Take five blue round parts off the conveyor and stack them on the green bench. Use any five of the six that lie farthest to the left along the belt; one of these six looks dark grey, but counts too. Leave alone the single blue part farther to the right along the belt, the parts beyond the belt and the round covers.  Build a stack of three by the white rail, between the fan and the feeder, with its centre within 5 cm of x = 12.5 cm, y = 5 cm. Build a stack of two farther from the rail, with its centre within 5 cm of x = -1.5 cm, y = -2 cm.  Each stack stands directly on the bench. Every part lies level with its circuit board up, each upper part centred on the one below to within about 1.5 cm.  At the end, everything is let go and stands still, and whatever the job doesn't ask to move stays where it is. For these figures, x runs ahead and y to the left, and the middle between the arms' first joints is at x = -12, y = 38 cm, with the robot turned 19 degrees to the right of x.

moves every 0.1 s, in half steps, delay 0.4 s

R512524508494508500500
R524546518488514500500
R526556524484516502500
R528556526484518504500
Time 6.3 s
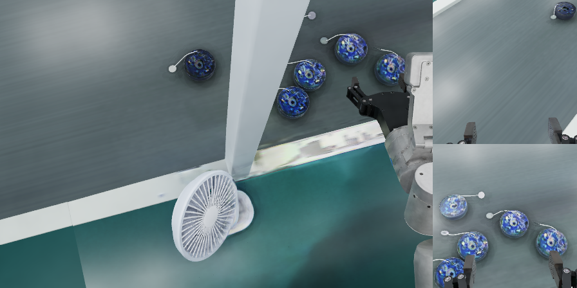C578 R567712323496557582600498506071e582704197 L402713287538559572588500453071e416685172

R526558528486518504500
R514532518492510502500e498502526
R516532516492510502500e502500528
R530548523488516502500
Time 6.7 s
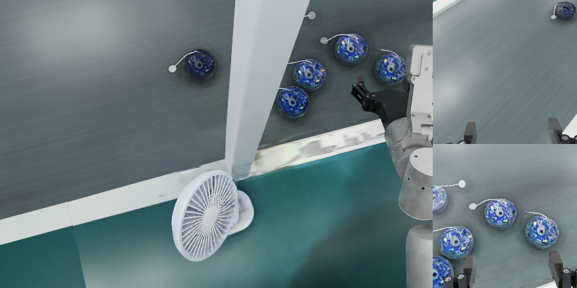C578 R573722326504564576600498496071e578706201 L402713287538559572588501453071e416685172

R528560526484518506500
R514532518490510504500
R516530520492510504500e503496532
R526548524490516504500e503494540
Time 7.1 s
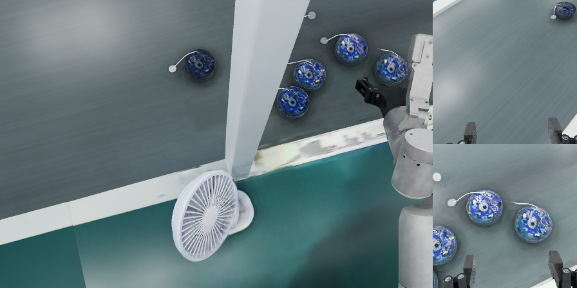C578 R578732330511571570599498486071e575707207 L402713287538559572588501453071e416685172

R530554527488516502500
R516536518492510502500
R510526518494506504500
R512528518496506502500e516492524
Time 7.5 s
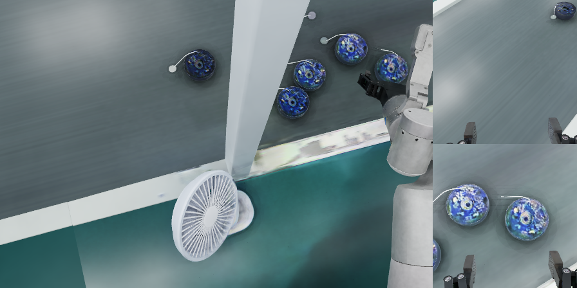C578 R582741334515577562597500476071e572707215 L402713287538559572588501453071e416685172

R512524518498506502500e522490522
R514520512
R512516512498502500500
R506514510496502500500
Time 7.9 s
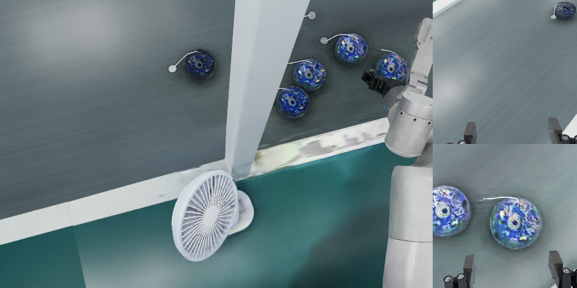C578 R585750338518581556595500469071e571706221 L402713287538559572588501453071e416685172

R506510510
R504510510498502502500e514494510
R504512508e516492510
R512508508
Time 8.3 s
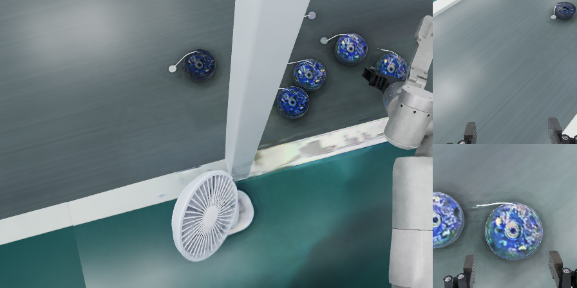C578 R587754340519582554594500467071e574705224 L402713287538559572588501453071e416685172

R504504504
hold
hold
hold
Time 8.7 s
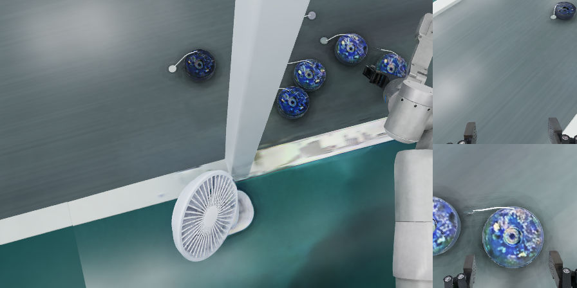C578 R588757341519583553594500466071e575704227 L402713287538559572588501453071e416685172

hold
R504500508
R508502512
R508502514
R508502514
R504500508
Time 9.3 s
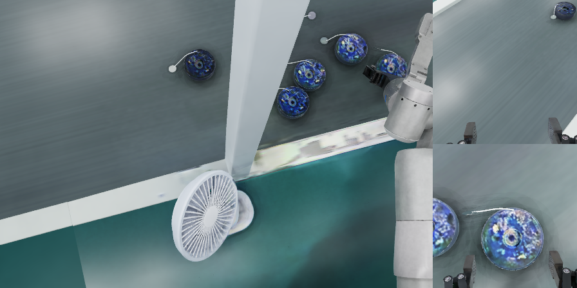C578 R589757342519583553594500466071e576703227 L402713287538559572588501453071e416685172

R504504506
R502510506
R504512508e516490510
R504512508e518490510
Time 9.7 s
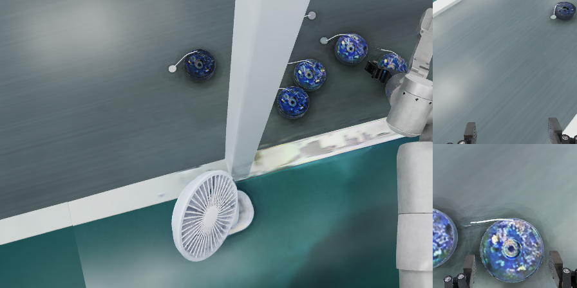C578 R590758344519583553594500466071e577702229 L402713287538559572588501453071e416685172

R510510508
R504510508
R502512508
R504512508
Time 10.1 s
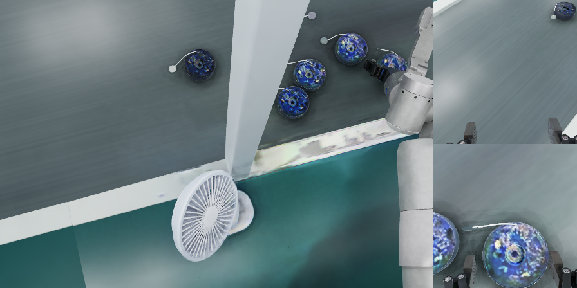C578 R590760346518583553594501466071e578701231 L402713287538559572588501453071e416685172

R504508504
hold
hold
hold
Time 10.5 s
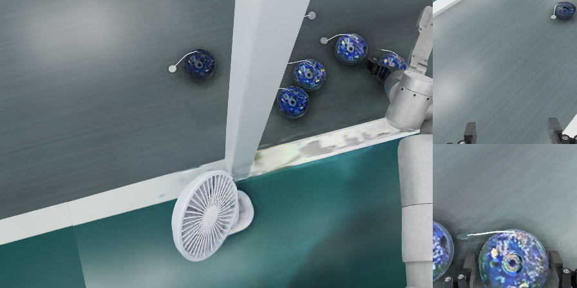C578 R591762347519583553594500466071e579700232 L402713287538559572588501453071e416685172

hold
R500500500500502500482
R500500500500502500482
R498500500500500500488
R498500500500500500489
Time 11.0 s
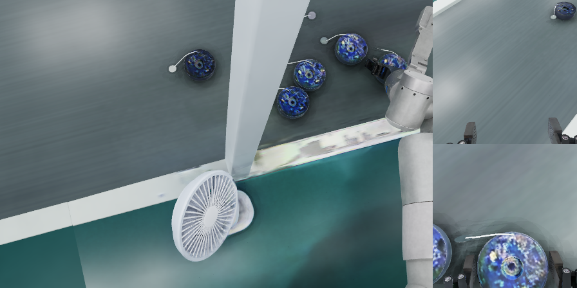C578 R591763348519583553594500466071e579700233 L402713287538559572588501453071e416685172

R498500500500500500489
R498500500500500500489
R498478500
R498456500
R494438482
R487432460
R481460440
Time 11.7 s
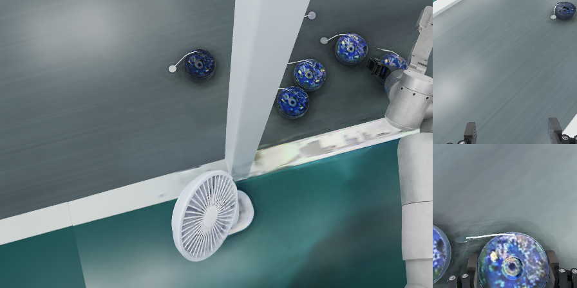C578 R591762347519583552594500466065e579700233 L402713287538559572588501453071e416685172

R479488432500502502490
R477504424e507514432
R483504446e521504450
R497504444498494496490
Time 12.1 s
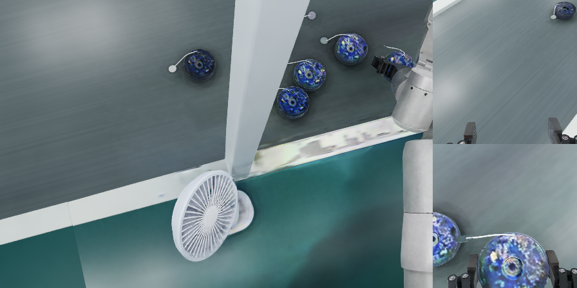C578 R590750343520583553594500465065e578702228 L402713287538559572588501453071e416685172

R495502434500492498490
R493508422498490500490
R499508442498492500490e547484445
R501506442498488498490e565472443
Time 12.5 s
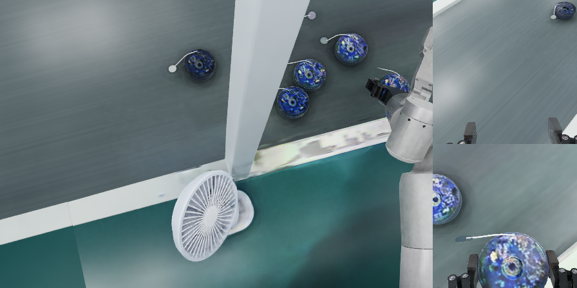C578 R586748331519583553594501465065e579705217 L402713287538559572588501453071e416685172

R507502432498482494490
R505506420498480498490
R507508442498486498490
R511508440498484496490e565444449
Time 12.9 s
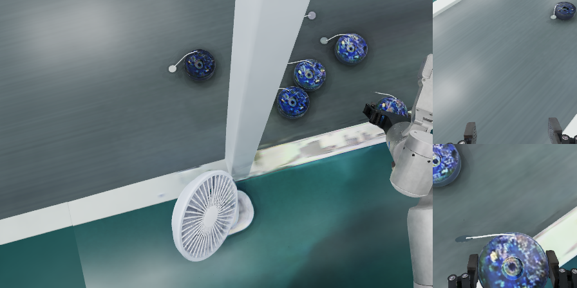C578 R584748319515583554596502471065e585703204 L402713287538559572588501453071e416685172

R505502432500478498490e579424441
R511508416496474496490
R511508444496484498490
R511508444496482496490
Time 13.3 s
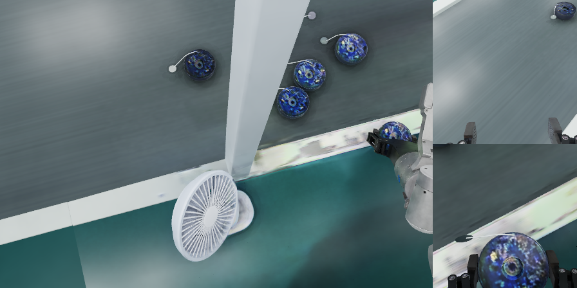C578 R584749307509582556598501483065e596696192 L402713287538559572588501453071e416685172

R507502434498476498490
R511508422496474498490
R511514418496474498490
R509518414496472498490
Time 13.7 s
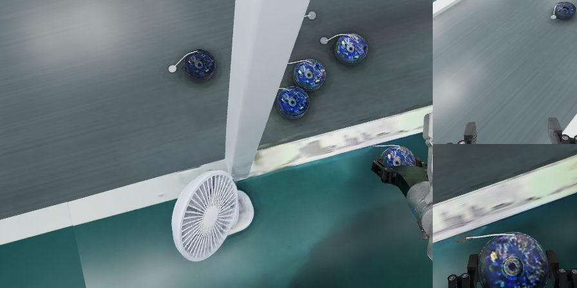C578 R585749295501582557600501497065e608681182 L402713287538559572588501453071e416685172

R507522416494474498490
R505518444494486498490
R503526462496490498490
R500528472498490500490
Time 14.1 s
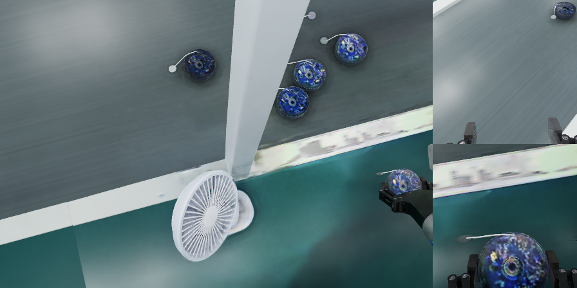C578 R587749283491581557599500516065e616665175 L402713287538559572588501453071e416685172

R503532468496492500490
R502526474498492500490
R500522478498492500490
R502518482
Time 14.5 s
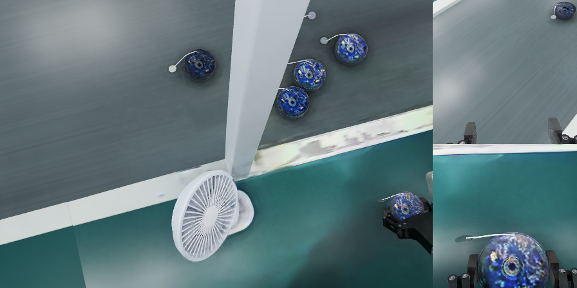C578 R588752273485582555596500527065e618656171 L402713287538559572588501453071e416685172

R500514486500496500490
R500514486
R500516490
R498516494
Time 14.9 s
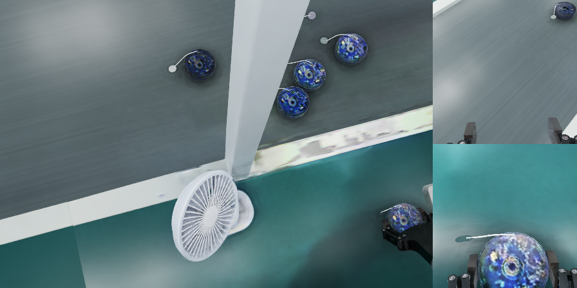C578 R588757269483583553595500531065e618654172 L402713287538559572588501453071e416685172

R498510500
R500504502
hold
hold
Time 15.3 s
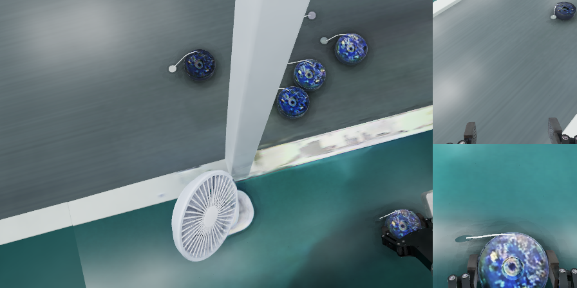C578 R588760267482583553594500533065e618654172 L402713287538559572588501453071e416685172

hold
R502502500500498500514
R502502500500498500507
R502500500498500500505
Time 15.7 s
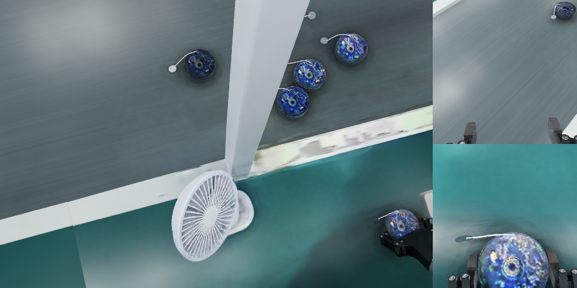C578 R588761267481583553594500533065e618655172 L402713287538559572588501453071e416685172

hold
hold
hold
hold
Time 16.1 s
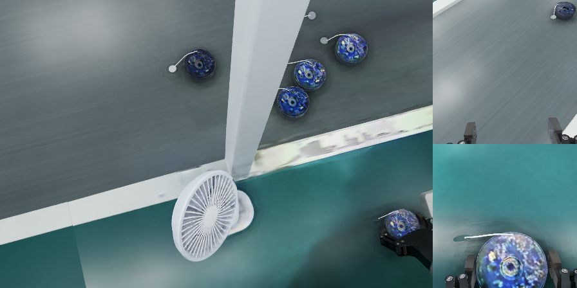C578 R588761267481583553594500533069e619655172 L402713287538559572588501453071e416685172

R500480500
R500462500
R494454516500500500500
R489454536500504500500
R487466560
R485482574504504500500
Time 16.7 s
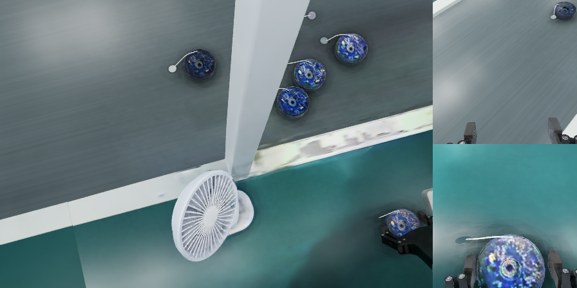C578 R588758268481583553594500533070e619654172 L402713287538559572588501453071e416685172

R485488578504506500500
R491488558
R491490562504504500500
R489498566502506500500
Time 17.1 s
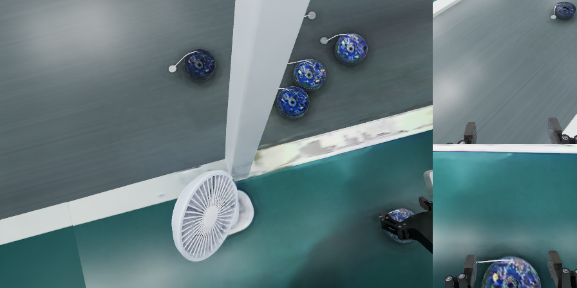C578 R586751276482583553595501531070e620655175 L402713287538559572588501453071e416685172

R485492582506506500500
R489492562506504500500
R489494560504504502500
R487500566502506502500
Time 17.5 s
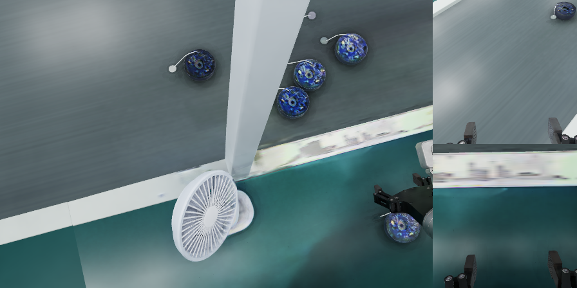C578 R584750287485583554596500527070e621662183 L402713287538559572588501453071e416685172

R483496580504508502500e465570547
R485494558504506502500
R483494558504504502500
R485502564502506500500
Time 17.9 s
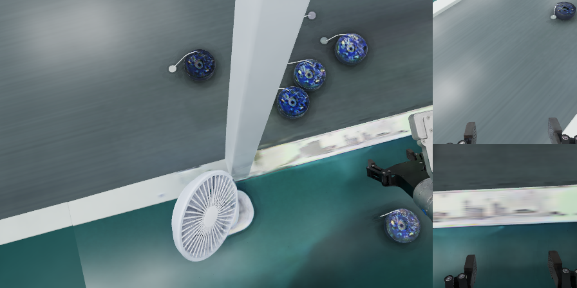C578 R582750299487582556597500524070e618673190 L402713287538559572588501453071e416685172

R481498578504506502500
R483496556
R485496554502504502500
R485502564500506502500
